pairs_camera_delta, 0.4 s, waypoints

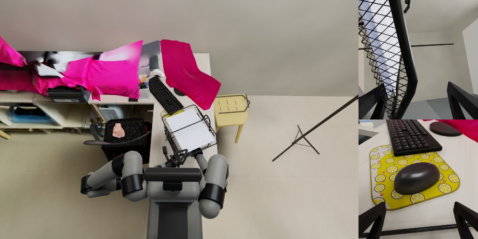R 46 74 1411, -31 -61 73, 94 -30 15, 79. L 41 190 1077, 79 -58 17, -11 -41 -91, 68. Camera 1314, 1 -50 -87

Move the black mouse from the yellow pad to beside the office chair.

R: position x=-8 y=+2 z=+1 rotation rx=-0.8 ry=-0.7 rz=+0.3 grip=+1 | L: position x=+0 y=-8 z=-14 rotation rx=+1.6 ry=+1.7 rz=-1.1 grip=+1
